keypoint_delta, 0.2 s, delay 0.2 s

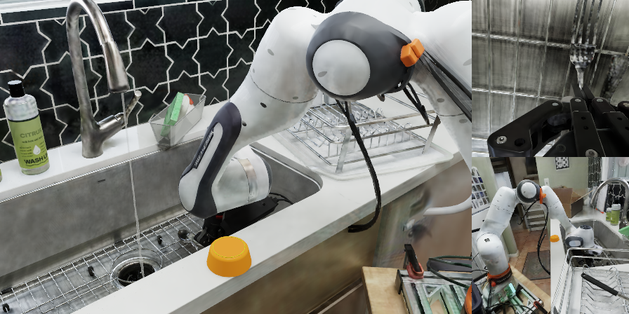R -46 702 843, -6 100 6, -70 0 -71, 5. Camera 733, 0 46 89, 100 0 0

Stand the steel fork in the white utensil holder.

R501487500497500496504500503
